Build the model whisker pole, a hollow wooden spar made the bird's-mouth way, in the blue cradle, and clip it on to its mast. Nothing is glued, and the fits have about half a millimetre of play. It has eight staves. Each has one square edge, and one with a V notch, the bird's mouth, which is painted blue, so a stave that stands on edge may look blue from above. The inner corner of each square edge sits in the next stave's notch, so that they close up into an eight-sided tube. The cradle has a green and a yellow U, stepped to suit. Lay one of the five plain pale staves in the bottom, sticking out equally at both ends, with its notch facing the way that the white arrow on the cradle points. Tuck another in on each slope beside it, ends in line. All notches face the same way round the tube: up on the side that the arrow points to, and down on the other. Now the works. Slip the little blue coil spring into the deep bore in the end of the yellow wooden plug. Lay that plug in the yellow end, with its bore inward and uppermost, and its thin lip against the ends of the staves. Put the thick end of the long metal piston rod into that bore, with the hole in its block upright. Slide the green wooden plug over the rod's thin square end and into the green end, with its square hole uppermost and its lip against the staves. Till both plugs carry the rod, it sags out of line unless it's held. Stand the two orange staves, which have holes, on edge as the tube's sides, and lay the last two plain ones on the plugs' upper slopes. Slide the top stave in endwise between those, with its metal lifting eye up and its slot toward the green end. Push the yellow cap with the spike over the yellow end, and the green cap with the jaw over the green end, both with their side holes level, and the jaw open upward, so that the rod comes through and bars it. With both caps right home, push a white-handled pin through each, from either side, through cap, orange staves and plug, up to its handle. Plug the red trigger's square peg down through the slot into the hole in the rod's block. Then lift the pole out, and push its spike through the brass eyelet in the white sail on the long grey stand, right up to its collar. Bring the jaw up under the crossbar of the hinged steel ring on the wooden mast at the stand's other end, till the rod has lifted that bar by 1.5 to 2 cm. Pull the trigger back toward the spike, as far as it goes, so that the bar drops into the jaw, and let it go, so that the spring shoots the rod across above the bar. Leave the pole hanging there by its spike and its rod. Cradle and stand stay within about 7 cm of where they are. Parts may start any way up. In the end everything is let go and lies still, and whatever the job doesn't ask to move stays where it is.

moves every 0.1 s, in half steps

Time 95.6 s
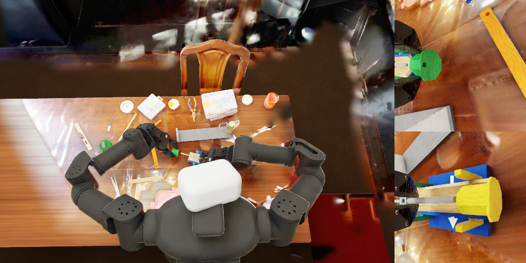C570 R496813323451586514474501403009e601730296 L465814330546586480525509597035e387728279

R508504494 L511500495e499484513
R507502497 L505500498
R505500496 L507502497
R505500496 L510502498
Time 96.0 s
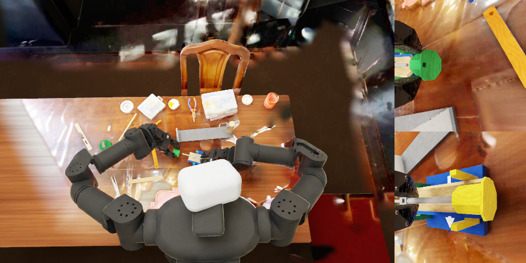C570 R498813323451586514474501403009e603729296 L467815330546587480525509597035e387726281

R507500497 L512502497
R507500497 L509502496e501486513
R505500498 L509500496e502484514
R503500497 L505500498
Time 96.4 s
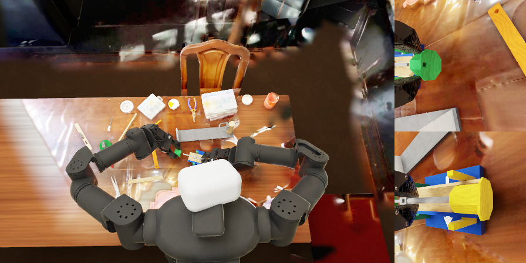C570 R499813322451586514474501403009e604729295 L469815330546587480525509597035e388724283

L507502497
L509502496
L507500497
L504500498
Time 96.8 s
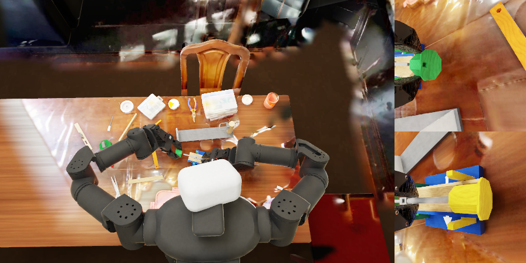C570 R499813322451586514474501403009e604729295 L470815329546587480525509596035e388725283

hold
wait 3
L504500498
L505500498
L509498496
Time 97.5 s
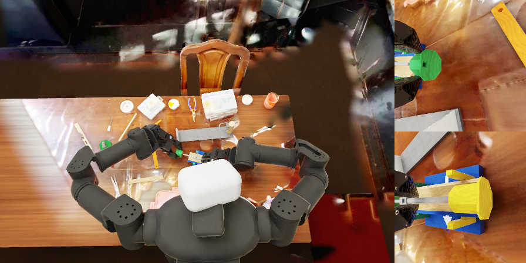C570 R499813322451586514474501403009e604729295 L470815329546587480525509597035e388725283

L509498496
L512498497
L512500497e504490514
L514500496e505488515
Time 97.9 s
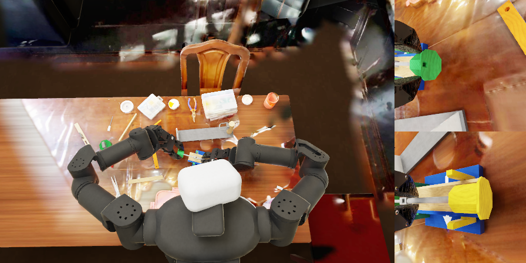C570 R499813322451586514474501403009e604729295 L472815328546586480524509597035e389724284

L510500498
L517500494
L524500494
L529498491
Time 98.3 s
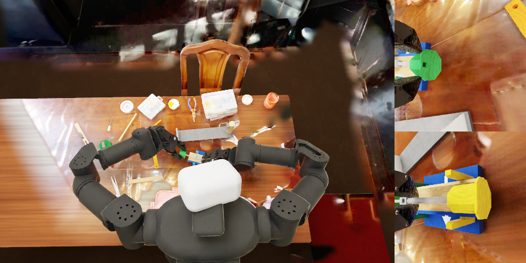C570 R499813322451586514474501403009e604729295 L476815328546587480525509597035e390724286

L527500492
L527500492
L529500491
L529500491
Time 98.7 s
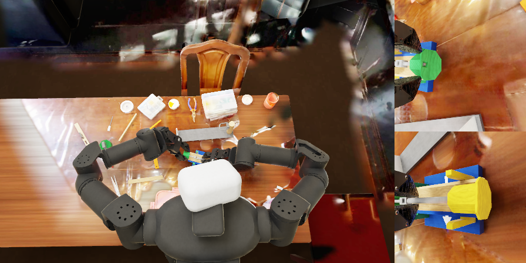C570 R499813322451586514474501403009e604729295 L480815327546587480525509597035e392725288

L529500491
L525500491
L521500493e510496513
L515500495e508496512
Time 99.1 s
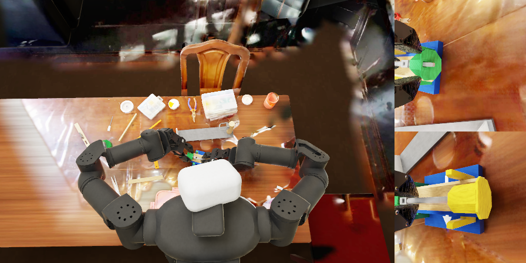C570 R499813322451586514474501403009e604729295 L486815325546587480525509597035e394726290

L510500498
R500502500 L505502498
R500502500499500498491
R500504500 L500502500
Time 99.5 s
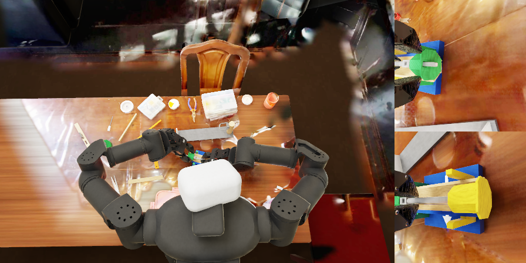C570 R499813322451586514474501403009e604729295 L486815325546587480525509596035e395726290

R500504500501500497491 L500504500
R501504502 L500504500
L502504499
hold
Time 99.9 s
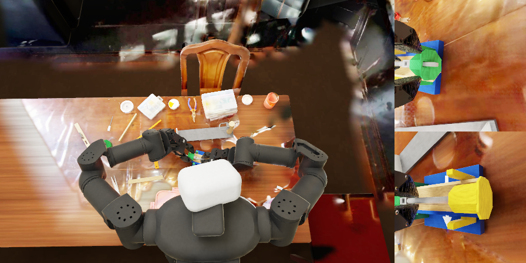C570 R499814322452587514474501403009e603729295 L486815325546587480525509597035e395726290

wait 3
R502500499500500500514 L500502500499500498514
R502500499500500500509 L500502500499500498512
R500500500500500500507 L500500500500500500510
hold
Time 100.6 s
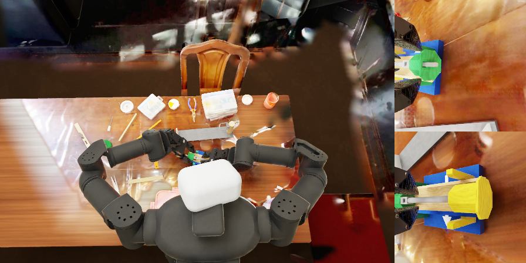C570 R499814322452587514474501403017e603729295 L487816325546586480525509596044e395726290

hold
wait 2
R504496500 L495494502
R508490499 L493488503
R516474497 L484474507
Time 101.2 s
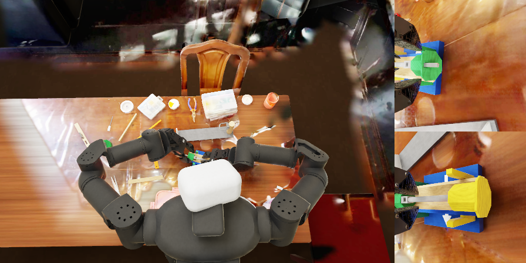C570 R499813321452587513475501403017e603729295 L486815325546586480525509596044e395726290

R523460496 L478462510
R523454498 L475456513
R523456498 L477456513
R514474502 L487474510
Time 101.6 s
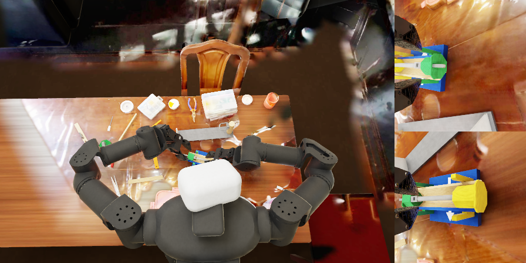C570 R504805320452587513474501403017e608724294 L482807327546586480525509596044e391721289

R506490504 L494490507
hold
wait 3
R501500502501500506500 L510494502499492494494
R499500503499500513500 L522486501501486487494
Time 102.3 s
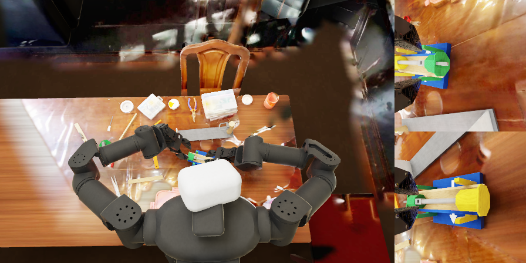C570 R504803321450585515474501403017e609723293 L482805327548586481523508597044e391721289

R502504495497500528500 L540472506501474478495
R501504493498500538500 L553460511499464470500
R512512488496500539500 L550452523499452468500
R510512489495500537500 L544448533499444468500
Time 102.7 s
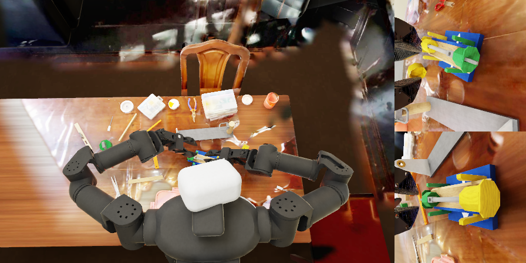C570 R502802322427567514476494403017e619722280 L493796332569572500493507600040e386723281

R512514492495502527500 L521450541497440475500
R509514491495502518500 L503456545493440479500
R504508494497500508500 L478468549489438485500
R505510496 L464478551489436490500
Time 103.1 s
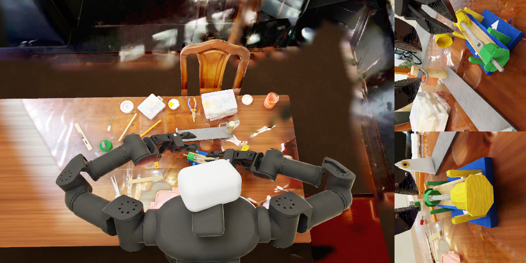C570 R504803321420559513476489403017e622722275 L492788341572563529451516586040e382725274

R501504497 L443494543486436498500
L431504536483438501500
L417516525480438505500e486504465
L409526513477438508500e489504466
